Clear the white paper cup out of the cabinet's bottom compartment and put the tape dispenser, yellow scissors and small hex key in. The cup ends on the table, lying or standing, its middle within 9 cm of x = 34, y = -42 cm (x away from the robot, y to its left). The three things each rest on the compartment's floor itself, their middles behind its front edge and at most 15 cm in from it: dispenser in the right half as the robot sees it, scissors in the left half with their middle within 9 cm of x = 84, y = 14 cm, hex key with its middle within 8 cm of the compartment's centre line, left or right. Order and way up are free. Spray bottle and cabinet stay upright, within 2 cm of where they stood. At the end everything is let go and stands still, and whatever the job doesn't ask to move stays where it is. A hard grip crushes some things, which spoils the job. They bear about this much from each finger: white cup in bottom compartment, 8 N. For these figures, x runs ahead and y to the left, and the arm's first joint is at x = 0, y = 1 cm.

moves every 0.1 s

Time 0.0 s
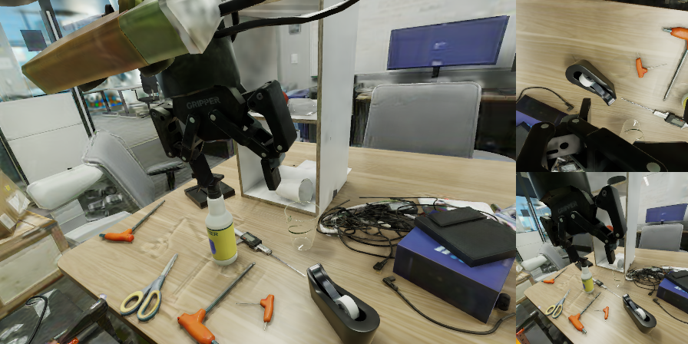C525 R490541312518598506411514544085e384453237

R501506510499504503500
R503512520499507506500
R504519533498512509500
R508523544498514510500
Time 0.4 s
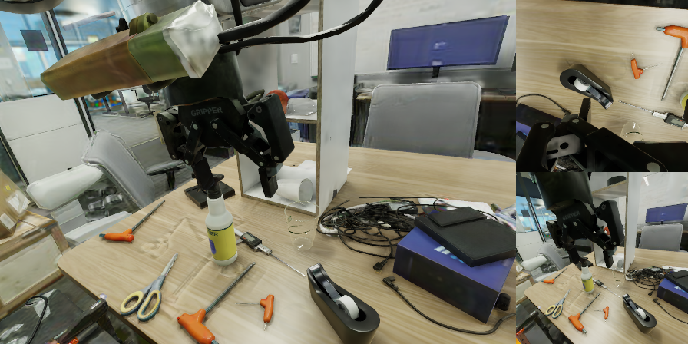C525 R489544316514599505414509550085e388450241

R510522544497514510500
R512524546496515510500
R513524547496517510500
R513524548496517509500
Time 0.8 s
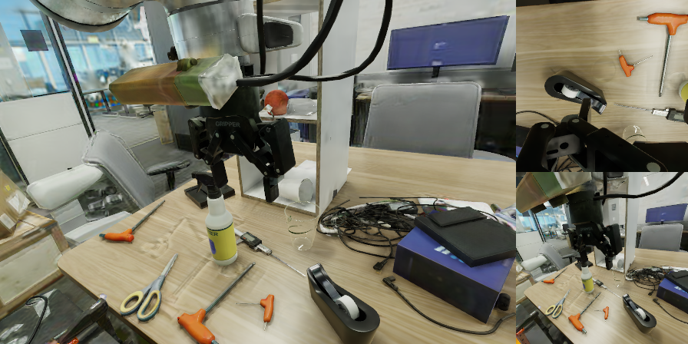C525 R490551327504600501421503562085e400444254

R513524550495518509500
R513525551495518508500
R512524548495518508500
R511524549493518507500
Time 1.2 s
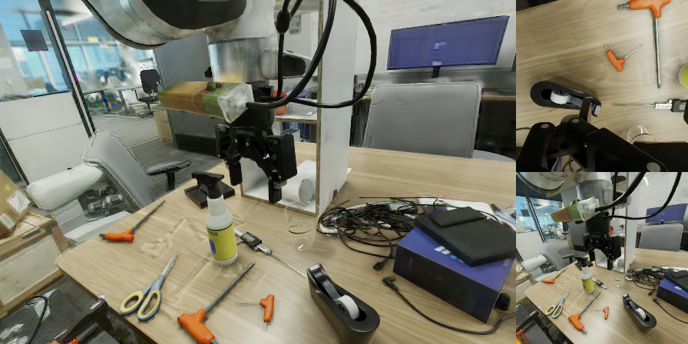C525 R492557337497600497431500573085e411441267

R511524549492519507500
R509521546492518507500
R508521546491518507500
R507521547490519506500
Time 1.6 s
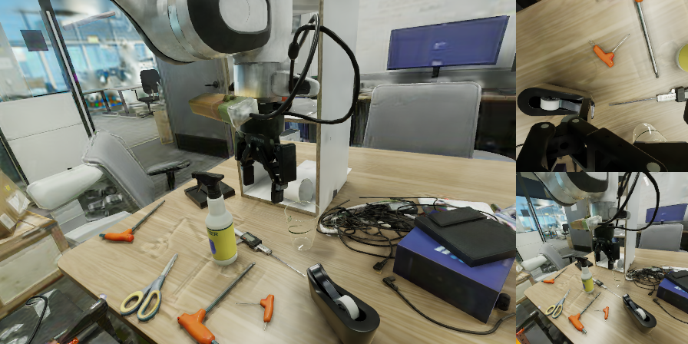C525 R495565350490599491446503584085e423443283

R506519544491518505500
R505521545491519505500
R505522546491519505500
R505521543491519504500
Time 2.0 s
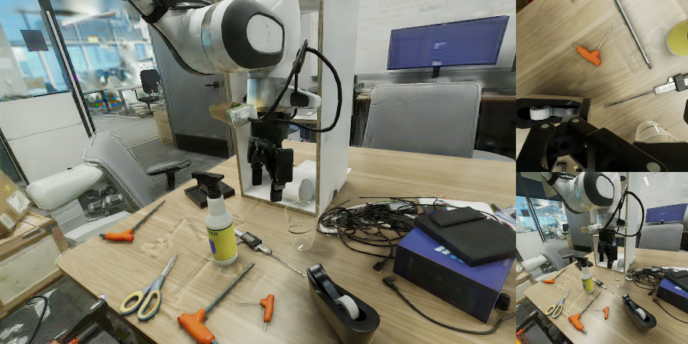C525 R496572362485598485462508592085e431448296

R504523544491519503500
R503525545491520502500
R502525544492519501500
R501527544493520500500
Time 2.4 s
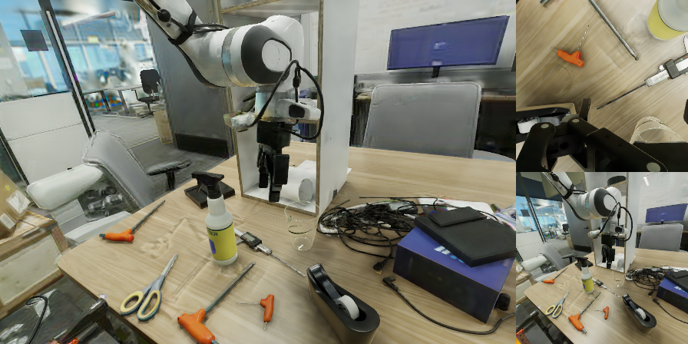C525 R497578371482597482476514596085e437455306

R500529544494520498500
R499527541494519498500
R499528541495520496500
R500528542496521495500
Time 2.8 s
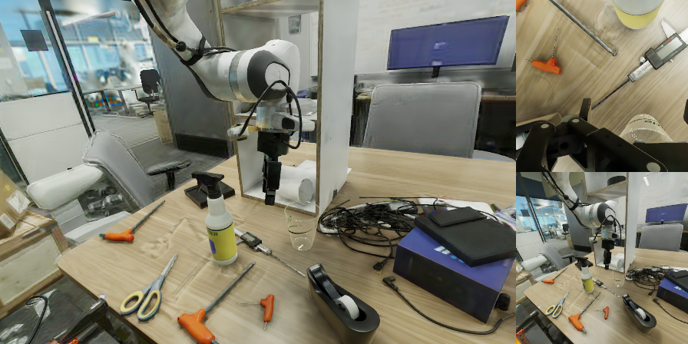C525 R497587382482596480495519598085e441462316

R500526539497519495500
R502527541499520493500
R504528544501520490500
R505524538502518491500
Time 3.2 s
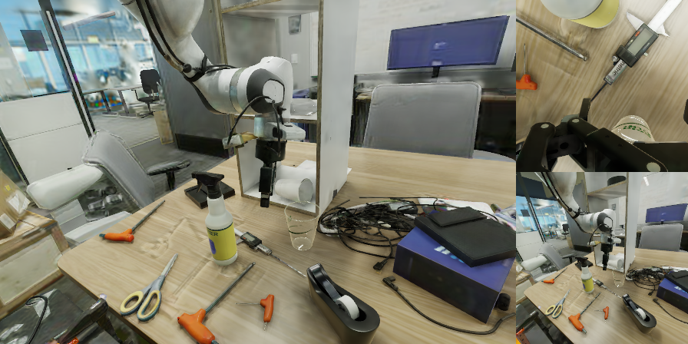C525 R497596393485597481516521596085e442470324

R505523541503518489500
R506522543505519487500
R506516536504516489500
R507515538506515487500
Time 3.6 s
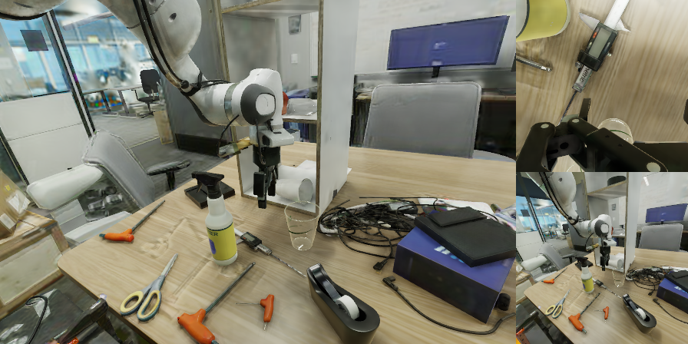C525 R497602403494599486534515593085e440475329

R509514541508516484500
R514511545510516481500
R516509546511516479500
R519505545512514477500
